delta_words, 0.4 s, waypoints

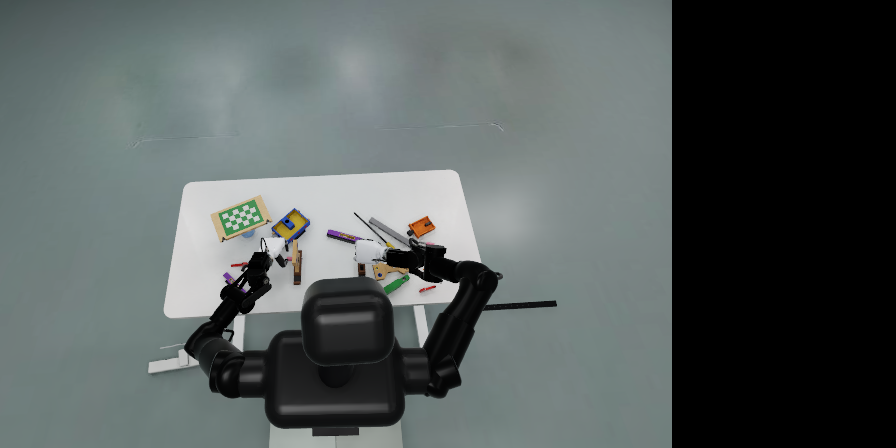R 113 1244 512, 0 100 1, -97 0 23, 43, tips -45 118 186, -46 179 203, -49 123 148, -68 130 138, -88 137 128. L -185 1259 533, 52 86 3, -4 -1 100, 31, tips 36 111 189, 39 178 200, 43 125 148, 65 130 140, 85 134 133. Camera 1309, 0 88 47, 100 0 0

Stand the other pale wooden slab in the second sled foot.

R right 41 up 15 near 43 cw 26 open 11t500499500i501502500 L right 0 tipaway 0 open 6i500500500
